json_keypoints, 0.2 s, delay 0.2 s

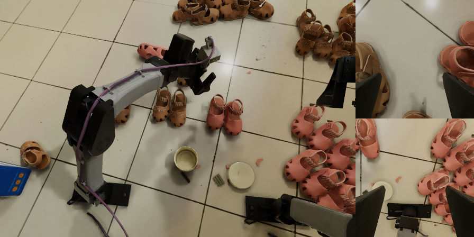R 274 -345 304, 47 3 -88, 2 -100 -2, 86. L 445 -34 91, 33 -71 -62, -89 -46 5, 86. Camera 57 0 707, 34 8 -94, 9 -99 -5
{"right": {"points": [217.1, -348.9, 409.7, 272.7, -292.5, 305.2, 274.7, -398.3, 302.7]}, "left": {"points": [405.3, 51.2, 164.9, 398.0, -58.4, 93.2, 492.5, -9.5, 87.9]}}

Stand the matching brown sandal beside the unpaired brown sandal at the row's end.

{"right": {"points": [217.0, -348.8, 409.7, 272.5, -292.0, 305.2, 274.6, -398.6, 302.7]}, "left": {"points": [420.2, 90.3, 183.4, 440.9, -18.4, 112.4, 522.6, 50.7, 111.2]}}
